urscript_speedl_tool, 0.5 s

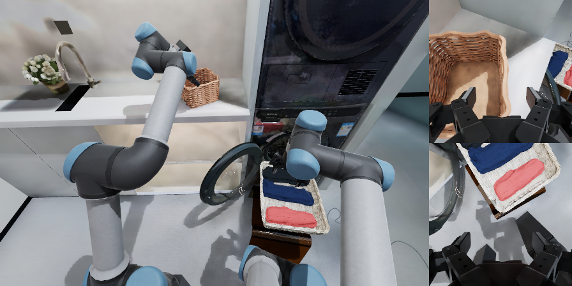R 252 643 417, -2 100 0, 75 2 -66, 85. L -110 455 843, 53 81 25, 44 0 -90, 70. Camera 723, -3 72 69, 100 3 0

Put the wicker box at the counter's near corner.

speedl(in_tool([0.000, 0.000, 0.000, 0.00, 0.00, 0.00]), a=5) # right
rq_move(0) # right
speedl(in_tool([0.001, 0.000, 0.062, 0.00, 0.00, -0.01]), a=5) # left
rq_move(165) # left
